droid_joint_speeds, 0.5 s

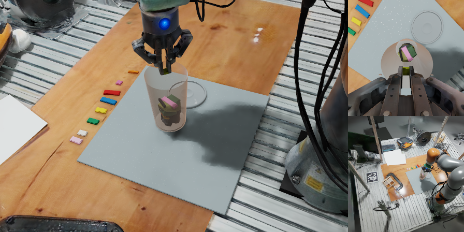R joints 3 10 0 -111 0 60 49, 411 17 190, 1 0 -100, -73 -68 -1, 14. Camera 67 565 739, 35 -57 -74, -89 -46 -6

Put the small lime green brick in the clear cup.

[0.00, 0.17, 0.00, -0.12, 0.00, -0.29, 0.00, 1.00]
